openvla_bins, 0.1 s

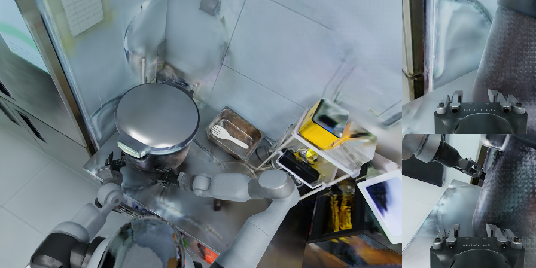R -246 200 1122, -87 -11 47, 32 -87 39, 49. L -429 93 1138, -21 -53 82, 97 -21 11, 49. Camera 1189, 21 -52 -83

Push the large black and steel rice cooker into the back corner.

128 131 129 128 128 128 128 124 131 130 129 129 128 127
